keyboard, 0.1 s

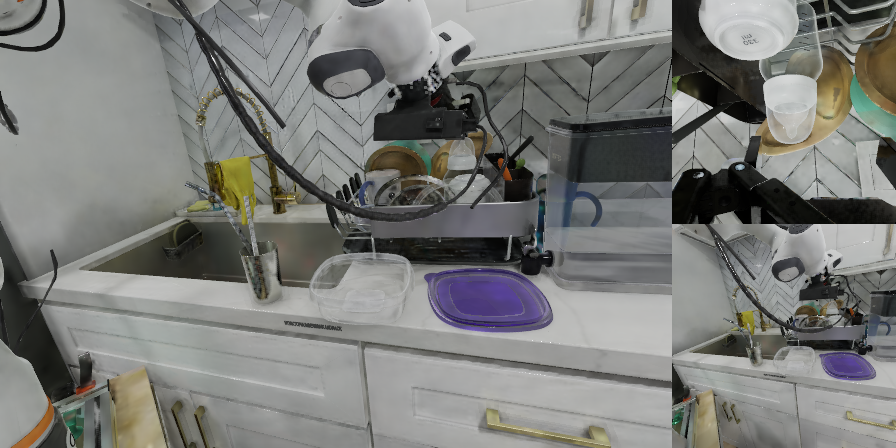R 210 69 682, 44 59 68, -82 -4 57, 84. Camera 557, -4 33 94, 99 11 0

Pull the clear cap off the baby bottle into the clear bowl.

> d3 w1 e1 x1
